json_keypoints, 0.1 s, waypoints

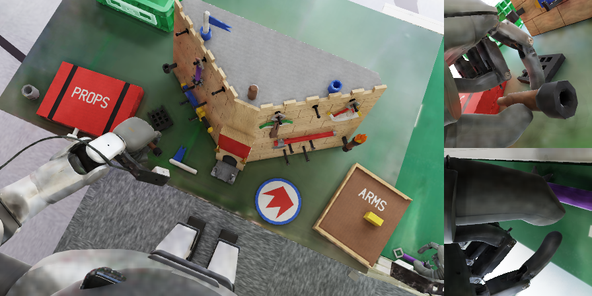R 315 -575 -17, -26 0 -97, 96 -11 -26, 26, tips 97 95 121, 80 151 119, 44 105 59, 26 112 67, 5 111 69. L 332 240 36, 4 10 -99, -92 40 0, 14, tips 46 -109 135, 37 -145 128, 12 -108 69, -7 -113 76, -29 -111 74. Camera 183 -33 974, 22 9 -97, 36 -93 0
{"right": {"points": [345.9, -575.2, 99.0, 292.6, -572.4, -11.0, 337.1, -577.6, -22.9], "thumb": [96.9, 95.3, 121.2], "index": [79.8, 150.6, 118.9], "middle": [44.2, 104.8, 59.5], "ring": [25.9, 111.9, 67.1], "little": [4.9, 111.4, 69.4]}, "left": {"points": [326.9, 228.2, 155.2, 315.9, 247.3, 36.0, 347.4, 233.4, 35.8], "thumb": [46.1, -109.2, 134.9], "index": [37.1, -144.9, 128.0], "middle": [11.9, -107.9, 69.2], "ring": [-7.1, -113.0, 75.6], "little": [-28.9, -110.6, 74.2]}}

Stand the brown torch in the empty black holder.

{"right": {"points": [346.2, -575.1, 98.2, 293.3, -572.3, -11.8, 336.5, -577.3, -23.5], "thumb": [96.9, 95.2, 121.2], "index": [79.8, 150.7, 119.0]}, "left": {"points": [327.8, 230.1, 156.4, 323.6, 246.7, 37.2, 341.9, 238.8, 37.1], "thumb": [46.1, -109.1, 134.9]}}
